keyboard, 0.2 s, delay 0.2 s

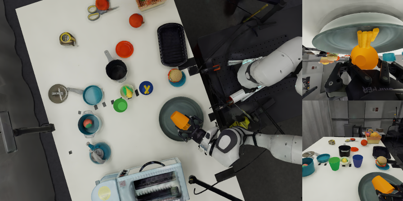R 164 1304 -7, -65 50 57, -66 0 -75, 75. Camera 1369, 0 100 8, 100 0 0

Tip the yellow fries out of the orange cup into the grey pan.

> a1 w17 k4 l4 x40
